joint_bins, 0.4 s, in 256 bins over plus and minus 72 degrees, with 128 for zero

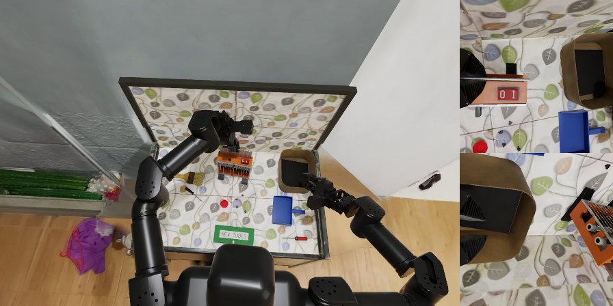R joints -47 -85 68 -111 -6 -3 15, 499 -289 134, 65 50 -57, 66 0 75, 17. L joints -98 18 -89 -62 23 36 -80, 579 26 232, -5 -34 -94, -99 14 0, 4. Camera 51 26 1262, 44 2 -90, 5 -100 0

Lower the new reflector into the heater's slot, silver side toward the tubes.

128 128 128 128 128 128 128 48 132 129 128 127 128 127 132 0
